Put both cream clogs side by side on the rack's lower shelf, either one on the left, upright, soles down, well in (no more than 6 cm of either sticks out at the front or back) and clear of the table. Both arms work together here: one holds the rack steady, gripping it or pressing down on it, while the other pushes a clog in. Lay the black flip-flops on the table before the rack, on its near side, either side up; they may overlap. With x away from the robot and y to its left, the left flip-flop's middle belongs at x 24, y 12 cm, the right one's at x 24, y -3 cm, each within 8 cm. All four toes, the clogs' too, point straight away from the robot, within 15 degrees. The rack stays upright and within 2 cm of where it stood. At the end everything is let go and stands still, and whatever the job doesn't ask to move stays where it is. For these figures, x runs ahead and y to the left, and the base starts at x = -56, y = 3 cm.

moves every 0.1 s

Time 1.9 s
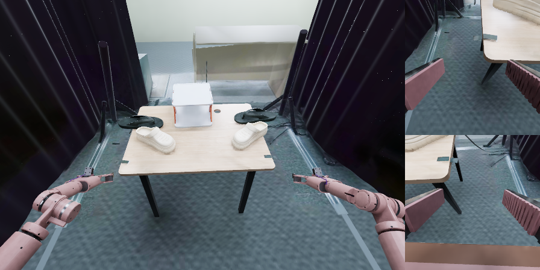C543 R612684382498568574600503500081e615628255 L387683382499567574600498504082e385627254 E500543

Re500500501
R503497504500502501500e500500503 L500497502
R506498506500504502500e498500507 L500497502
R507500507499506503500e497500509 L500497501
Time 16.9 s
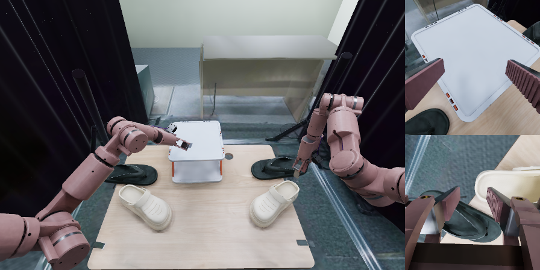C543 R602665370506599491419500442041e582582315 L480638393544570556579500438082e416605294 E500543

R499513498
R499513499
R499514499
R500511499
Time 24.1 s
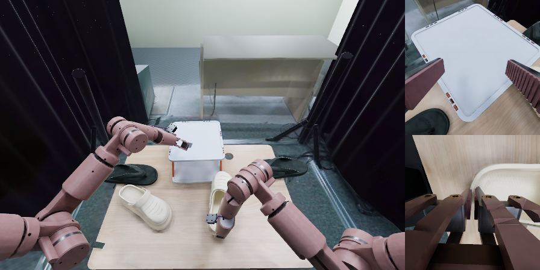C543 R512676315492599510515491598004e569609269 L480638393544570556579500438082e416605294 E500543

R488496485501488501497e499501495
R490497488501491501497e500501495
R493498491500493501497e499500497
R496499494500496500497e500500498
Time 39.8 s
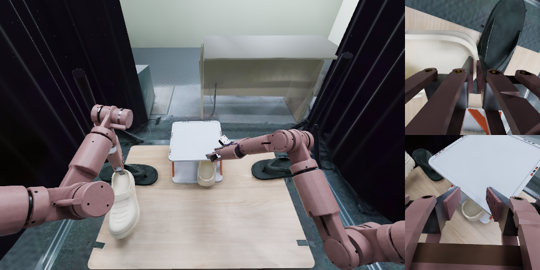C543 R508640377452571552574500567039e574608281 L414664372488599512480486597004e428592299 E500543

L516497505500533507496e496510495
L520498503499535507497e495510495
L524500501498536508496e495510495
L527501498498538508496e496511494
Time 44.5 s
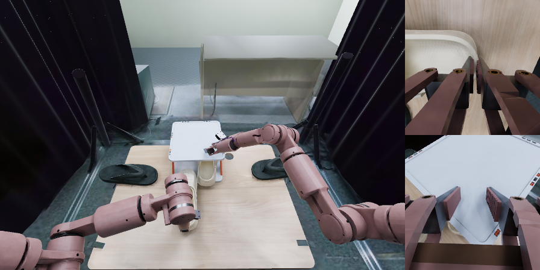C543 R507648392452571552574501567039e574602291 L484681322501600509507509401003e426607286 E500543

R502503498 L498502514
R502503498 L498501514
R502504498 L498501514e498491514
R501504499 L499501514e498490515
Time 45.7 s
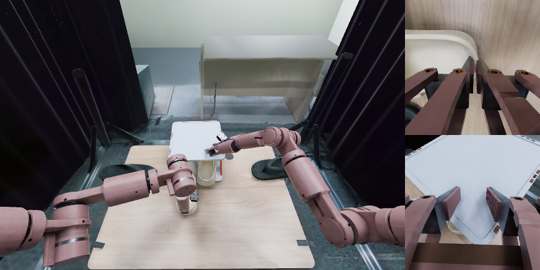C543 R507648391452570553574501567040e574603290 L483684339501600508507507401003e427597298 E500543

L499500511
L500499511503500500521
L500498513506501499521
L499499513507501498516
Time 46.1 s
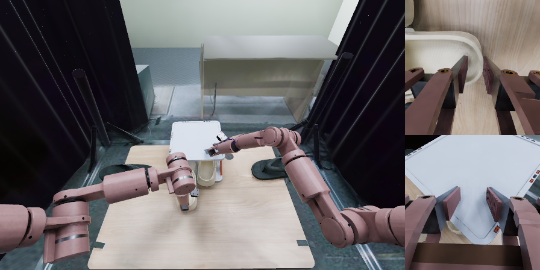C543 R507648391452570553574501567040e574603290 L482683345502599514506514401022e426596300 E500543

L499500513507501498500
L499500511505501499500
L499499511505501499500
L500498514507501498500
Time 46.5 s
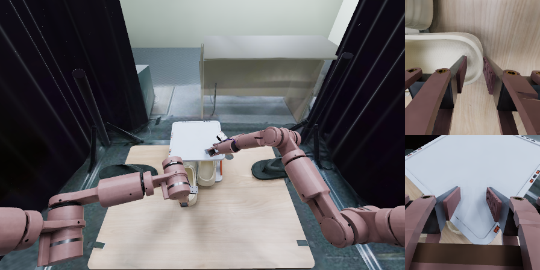C543 R507648391452570553574501567040e574603290 L482683351505597523505523403024e423599299 E500543

L500498514507501498500
L498499513507501499500
L499499511506501499500
L499499511506501499500
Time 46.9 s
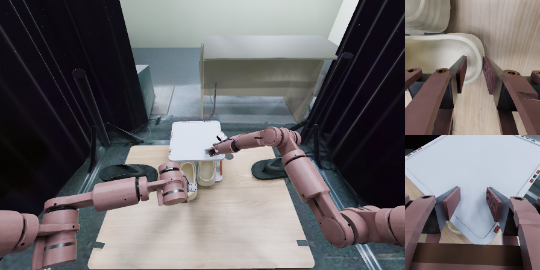C543 R507648391452570553574501567040e574603290 L482682357508594533504533406024e419602298 E500543

L499499513507501499500e497510490
L499499513507501498500e497511488
L499500512506501498500
L499500511505501499500
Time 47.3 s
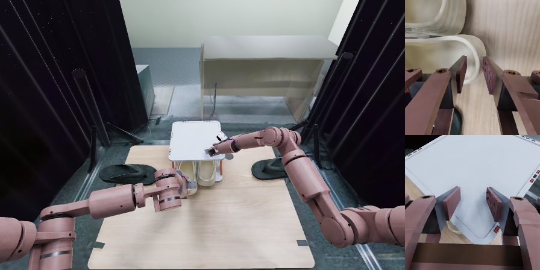C543 R507648391452570553574501567040e574603290 L483681363511590543503543410024e417605295 E500543

L499499511506501499500
L499499513507501498500
L499499513506501498500e497508490
L498499511506501499500e499507490
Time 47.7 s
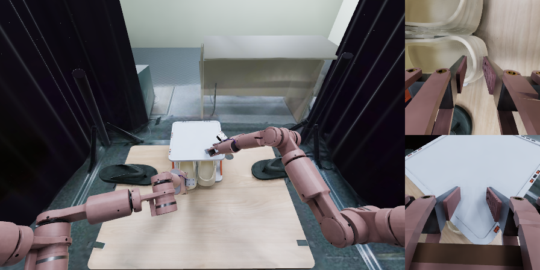C543 R507648391452570553574501567040e574603290 L482680369514585551503552414024e415607293 E500543

L499500510506500499500
L499499512506501499500
R498496502 L499495504503501499500
R496491505 L497492495
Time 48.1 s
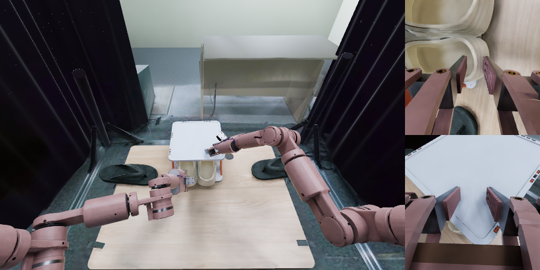C543 R507648392452571552574501567040e574603290 L482679371516581557504557418024e413609291 E500543

R499489503 L498490492e500506490
R503489500 L498490492e501507489
R506489498 L498491491
R508489496 L498490492
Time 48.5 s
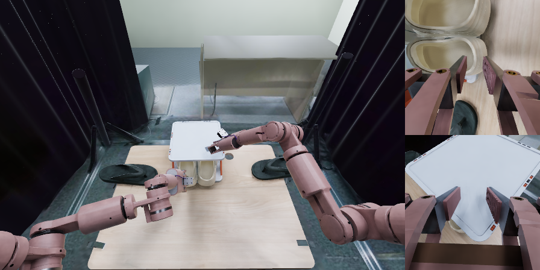C543 R508644391452571552574501567040e574602291 L481674368516581557504557418024e412611288 E500543

R508490497 L498489493
R508491497 L499489492
R508490496 L498490492
R508490496 L498490492e503505490
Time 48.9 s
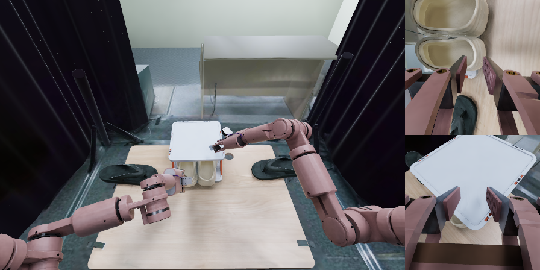C543 R512640389452571552574501567040e576604290 L480669365516581557503557418024e411612286 E500543

R508490496 L498490492e504505489
R507492497 L499492493
R507492498 L499492494
R508491497 L498490492
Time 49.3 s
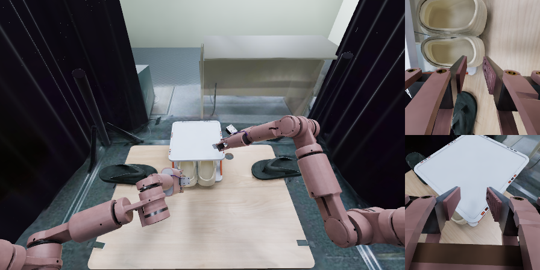C543 R516636387452571552574501567040e578605290 L479665362516581557504557418024e412614283 E500543

R508490496 L498489492
R507492497 L499491493
R504496499 L500496496e505502493
Le505502494
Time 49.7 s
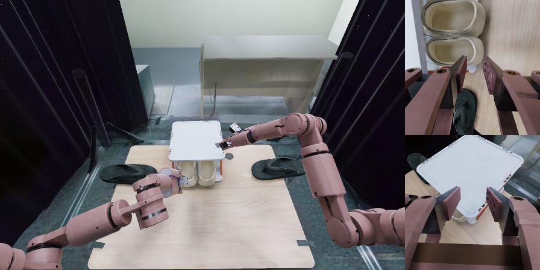C543 R518634386452571552574501567040e579605290 L479662359516581557503557418024e412614282 E500543

hold
hold
hold
L495503502499500502500e499499502
L480510505497501505500e492497509
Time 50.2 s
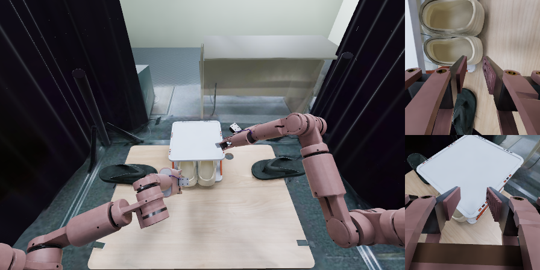C543 R518634386452571552574501567040e579605290 L477663360514582555501556417024e411614283 E500543

L462516510495501509500e483495518
L444521515492500513500e476490526
L431517519490500514500e472485531
L421509522489499514500e468480533
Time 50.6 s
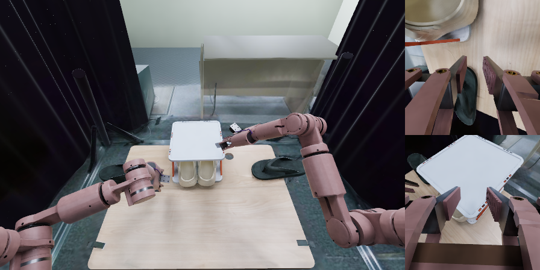C543 R518634386452571552574501567040e579605290 L451672365499590543491543410024e401609293 E500543

L417500521488498513500e466475534
L419490519488497511500e466471533
L425482516489497508500e467469529
L437477512490497505500e470470523
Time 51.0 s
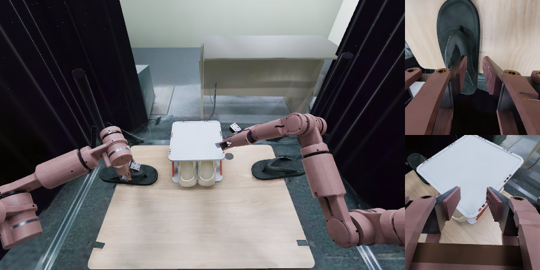C543 R518634386452571552574501567040e579605290 L418667372484595525489523403024e387598306 E500543

L449475509492496503500e475472519
L464478506494497501500e481478513
L480486504497499500500e489487507
L492495502e496496502
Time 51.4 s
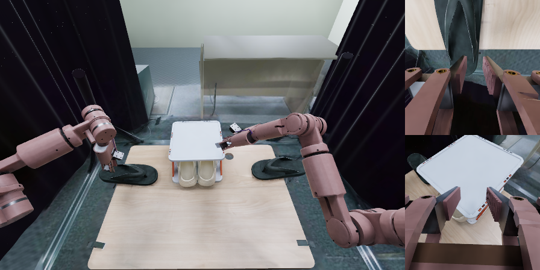C543 R518634386452571552574501567040e579605290 L404660374481597517492516402024e379589311 E500543

hold
hold
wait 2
R502502500501498498500e503500502
R509510501503493493500e514501507
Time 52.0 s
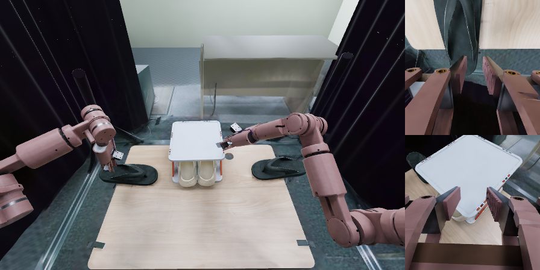C543 R519635387453572552572498569040e581605291 L404660374481597517492516402024e379589311 E500543

R520521502505487486500e528501512
R533531502506482481500e541500516
R549539502506479477500e552497518
R567546502504478474500e559491518
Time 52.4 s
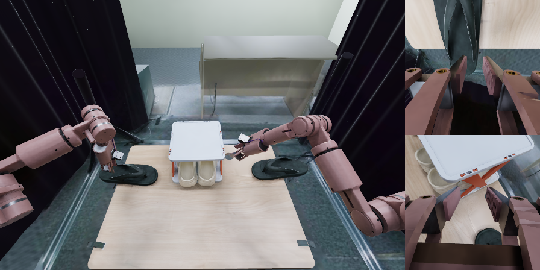C543 R536650387462581545544473586040e600605297 L404660374481597517492516402024e379589311 E500543

R583547500501478472500e562485517
R597545498499480472500e563480513
R605538497497482475500e561477508
R604529495496486478500e555475505
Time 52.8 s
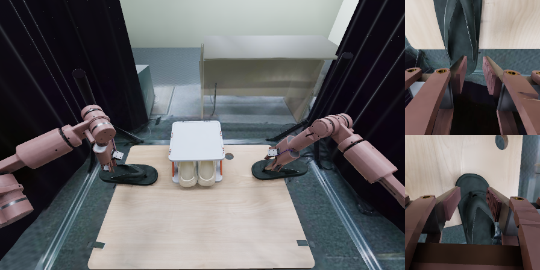C543 R577668385484593534503466594040e624597302 L404660374481597517492516402024e379589311 E500543

R593518494496490482500e545476501
R574510493496493486500e533480500
R545504496498497492500e519487500
R517501499e507495499
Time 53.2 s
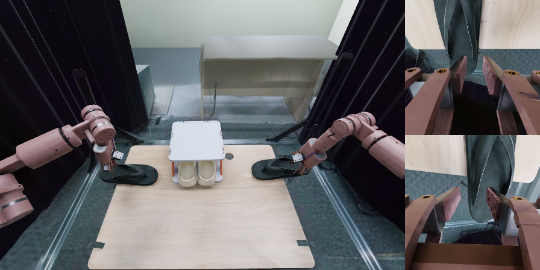C543 R603672383497596529489471595040e637589303 L404660374481597517492516402024e379589311 E500543

R503500500
hold
hold
hold
R500503501 L500506501500500500516
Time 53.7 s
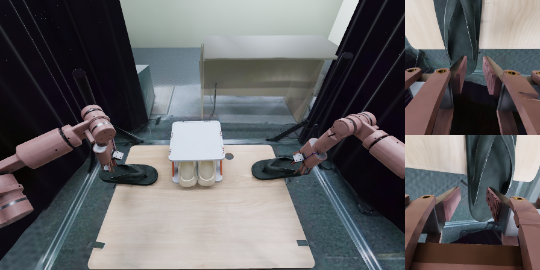C543 R603672383497596529489471595040e638589303 L404661374481597517492516402027e379590311 E500543

R500506502 L500512502500500500516
R499507502 L500513502500500500510
R499507502499499500500 L500513502
R499506502 L500513501
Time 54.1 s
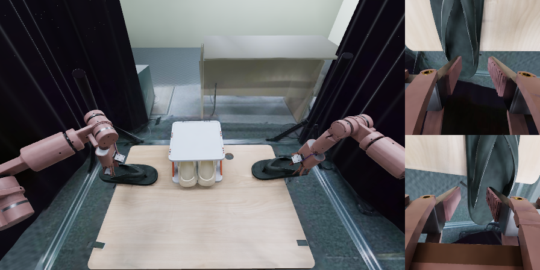C543 R603675384497596528488472595040e636590303 L404666375481597517492516402039e380591311 E500543

R500506502 L500513501
R500507502 L500514502
R499505502 L499510501
R499504501 L500509501
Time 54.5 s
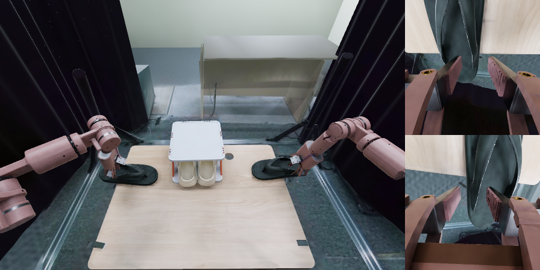C543 R603677385497596528488472595040e634591303 L404671376481597517492516402039e381592310 E500543

R500505502 L500512502
R500507502 L500514501
R499507502 L500514501
R499506502 L500513501
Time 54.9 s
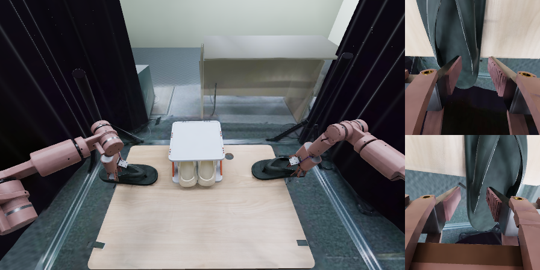C543 R603680385497596528487472595040e632591304 L404677377481597517492516402039e383593310 E500543

R499506502 L500512502
R499505501 L500510501
R499504501 L500509501
R500504501 L501508501
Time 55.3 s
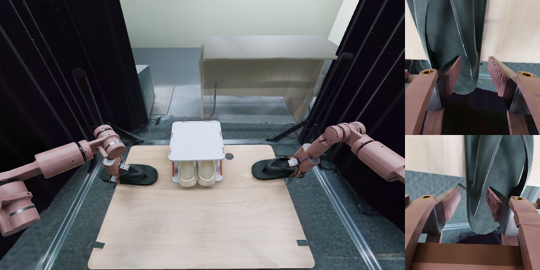C543 R602682386497596528487472595040e631592304 L404681377481597517493516401039e384594309 E500543

R500504501 L500507501
R500502501500499500460 L500504501500501500460
R500500500500499500460 L500501500499501500460
R500500500500500500474 L500500500500500500474
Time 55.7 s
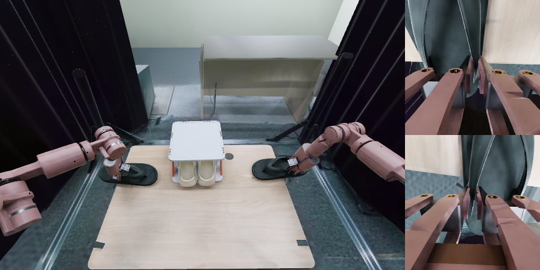C543 R602683387497596528487472595007e630592304 L404683377481597516491515402006e385593310 E500543

R500500500500500500492 L501500500500500500492
hold
hold
hold
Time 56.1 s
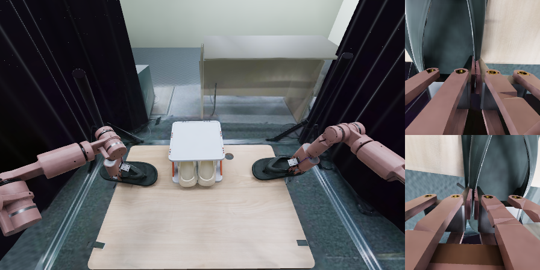C543 R602683387497596528486472595004e630592304 L404683377481597516491515401001e385594310 E500543

hold
R500494500 L500494500
R500488500 L500488500
R501487500 L500486501
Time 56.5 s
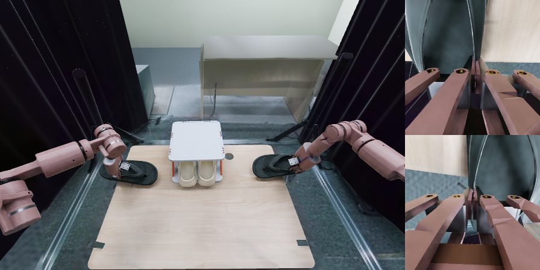C543 R603680386497596528487472595001e632591304 L404680377481597516491515402001e384593310 E500543

R500486501 L500486501
R500486501 L500486501
R500490501 L500491501
R500496500 L500497500
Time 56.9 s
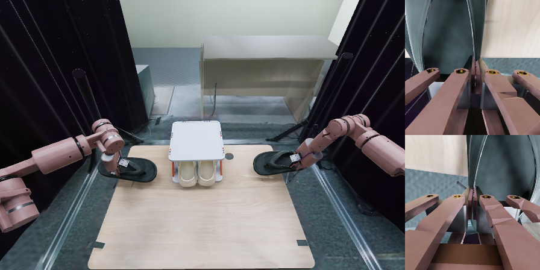C543 R602675386497596528487472595001e633590305 L404676377481597516491515402001e383592311 E500543

R500500500
hold
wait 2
R495500496500503500500 L503500497500497500499
R491500493499506500500 L507500493499494500499
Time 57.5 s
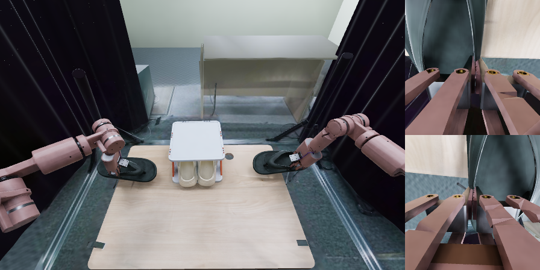C543 R601675385497596528491472596001e633590305 L405675376481597515494514401001e384592311 E500543

R489500492499506500500 L509500492499493500499
R489500491499505500500 L509500492499493500499
R489500492499505500500 L509500491499494500499
R491501494499505500500 L507500493500495500499
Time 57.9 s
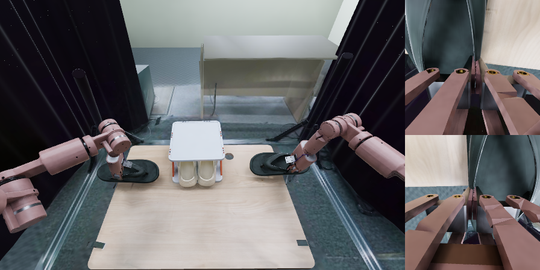C543 R597675382500596526499474596001e630591305 L408675373479597512505513401001e388593311 E500543

R490500493499505500500 L507501493499495500499
R488500493499505500500 L508500493499494500499
R488500493499505500500 L508500493499493500499
R488500492499506500500 L509500492499493499499
